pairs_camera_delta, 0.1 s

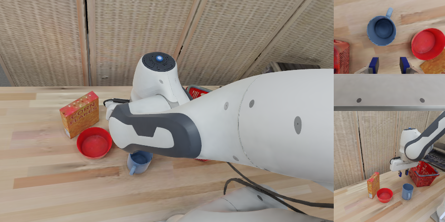R -86 53 705, -23 52 82, -97 -11 -20, 41. Camera 806, 24 -54 -81

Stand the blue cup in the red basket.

position x=-13 y=+30 z=-3 rotation rx=-0.7 ry=+0.0 rz=+0.3 grip=-1
